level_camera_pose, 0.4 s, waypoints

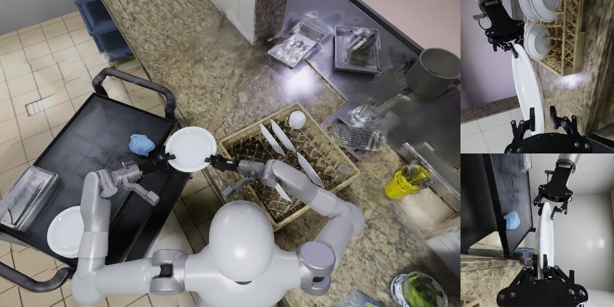R -86 992 497, -92 25 30, -22 -97 13, 7. L -234 997 506, 81 30 51, -26 95 -16, 25. Camera 1308, 0 88 47, 100 0 0
R478748374408525530478403513007 L442749376581530551474595484025

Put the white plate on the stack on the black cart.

R478748374408525530478403513000 L443749377581530551474596485000
